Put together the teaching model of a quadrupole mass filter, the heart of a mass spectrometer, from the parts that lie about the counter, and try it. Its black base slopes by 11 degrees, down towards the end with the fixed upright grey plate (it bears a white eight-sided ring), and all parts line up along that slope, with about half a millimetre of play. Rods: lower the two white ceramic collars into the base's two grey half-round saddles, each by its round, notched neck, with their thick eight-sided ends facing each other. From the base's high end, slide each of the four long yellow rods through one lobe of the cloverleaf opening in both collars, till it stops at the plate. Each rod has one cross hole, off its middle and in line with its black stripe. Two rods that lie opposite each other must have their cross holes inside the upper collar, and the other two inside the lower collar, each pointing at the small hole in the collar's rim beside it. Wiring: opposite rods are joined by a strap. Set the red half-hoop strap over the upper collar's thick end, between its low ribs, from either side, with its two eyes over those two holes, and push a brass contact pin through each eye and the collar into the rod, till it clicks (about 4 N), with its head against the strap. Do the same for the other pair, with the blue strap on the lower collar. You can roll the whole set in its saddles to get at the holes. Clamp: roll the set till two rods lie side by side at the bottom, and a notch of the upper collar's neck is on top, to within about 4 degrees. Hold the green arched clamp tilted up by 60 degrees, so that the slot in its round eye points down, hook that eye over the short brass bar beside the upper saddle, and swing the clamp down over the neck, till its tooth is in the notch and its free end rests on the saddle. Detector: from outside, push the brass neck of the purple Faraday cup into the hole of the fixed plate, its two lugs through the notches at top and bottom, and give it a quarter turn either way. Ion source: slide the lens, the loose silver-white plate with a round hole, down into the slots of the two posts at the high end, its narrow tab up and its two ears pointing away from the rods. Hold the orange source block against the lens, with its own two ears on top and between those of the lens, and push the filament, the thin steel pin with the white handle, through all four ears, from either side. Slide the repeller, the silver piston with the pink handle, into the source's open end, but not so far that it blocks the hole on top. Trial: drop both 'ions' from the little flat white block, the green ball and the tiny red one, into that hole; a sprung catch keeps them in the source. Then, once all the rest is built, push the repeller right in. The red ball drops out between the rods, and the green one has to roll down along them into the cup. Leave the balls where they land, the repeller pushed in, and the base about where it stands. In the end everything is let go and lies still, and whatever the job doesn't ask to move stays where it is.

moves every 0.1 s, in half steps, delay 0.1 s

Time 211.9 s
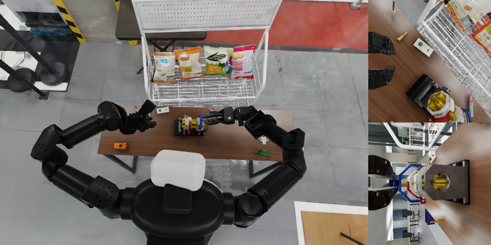C570 R522789360406533500500499400013e605720293 L456787358525589538570510430020e374710293

R500508502
R498510500
R498508500
R498510500
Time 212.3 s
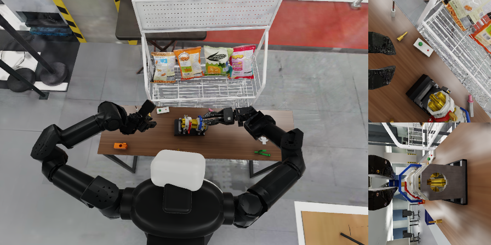C570 R522790360406533500500500400013e605721294 L456787358525589538570510430020e374710293

R498512500
R498514500
R498514500
R498514499
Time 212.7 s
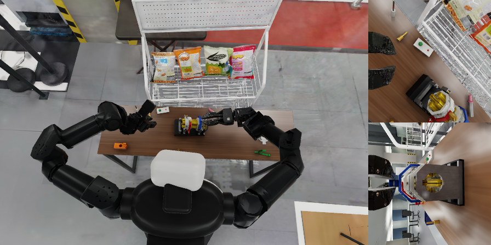C570 R522792360406534500500500400013e604723294 L456787358525589538570510430020e374710293

R498512499
R498510500
R498510500
R498508499
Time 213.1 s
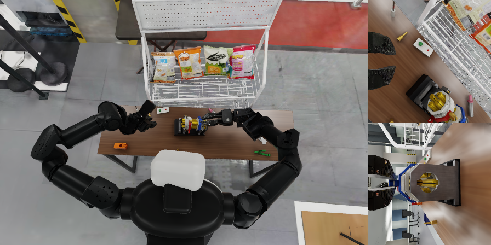C570 R521795360406534500500500400013e603724295 L456787358525589538570510430020e374710293

R498506499
R498506500
R498506500
R500504500
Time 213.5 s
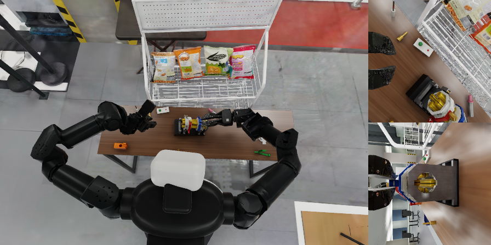C570 R521795360406533500500500400013e602725295 L456787358525589538570510430020e374710293

R500500500
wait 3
R500500500500500500514
R500500500500500500508
R500500500500500500506
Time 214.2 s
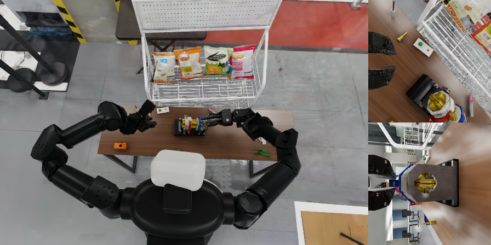C570 R521795360406533500500500400017e602725295 L456787358525589538570510430020e374710293

hold
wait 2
R527490499 L490518509500490498510
R551482499 L480536518499478496510
R561462505 L471548518497470497508
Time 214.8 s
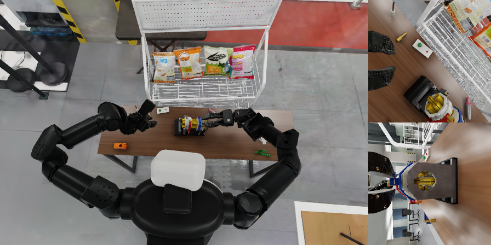C570 R524795359406533499501499400020e603724294 L455789360525588540574510433024e374711292

R555446507 L474546513497468497500
R530456505 L483530504499480496500
R518452499 L486526502497482497500
R519440493 L484526510499478496500
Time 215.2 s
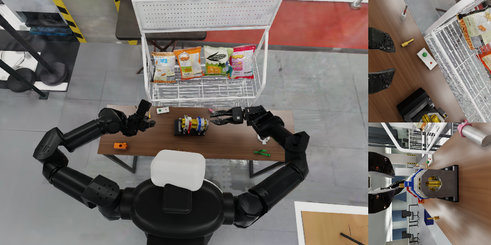C570 R534787360406534500500499400020e608720290 L451796363519588544585507448030e373714290

R522438497 L487528507500480498500
R514436490 L487530505500480498500
R514432482 L489530507499476496500
R513436484 L489528505497478497500
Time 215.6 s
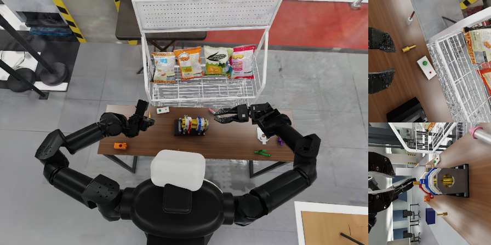C570 R539776359406534500499499400020e613713285 L448800365514587547593505462030e373717290

R511440477 L489532507497476497500
R511442468 L487534514499472496500
R508458475 L493528504497482497500
R499478488 L493532506497482497500
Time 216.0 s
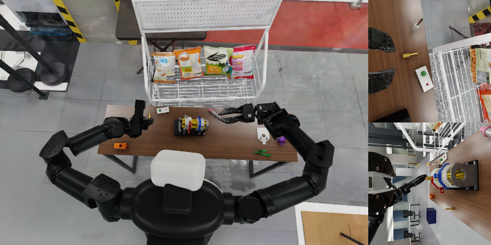C570 R542765354406534501499499400020e618708278 L446805368508587549598502479030e374720290

R497492497 L492534517501476496500
R498496499 L494532508500480498500
L499528504498488499500
L500524508500492498500
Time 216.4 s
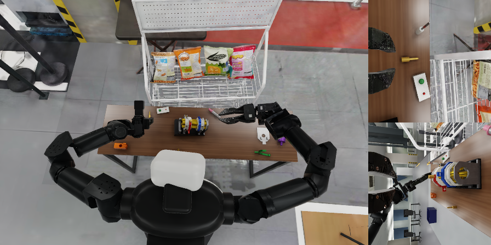C570 R542764353406534500500499400020e619707276 L444811370503587550600500493030e376724290

L500522508500494498500e511522501
L501518504498496499500e508520500
L501514506500494500500
L500512508
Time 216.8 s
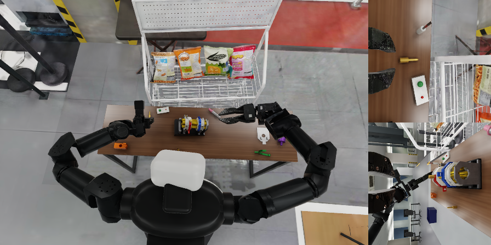C570 R542763353406533500500500400020e619707276 L444814372502587550600499498030e378727291

L501514506500496498500
L500514506500494498500
L501510504
L504504499
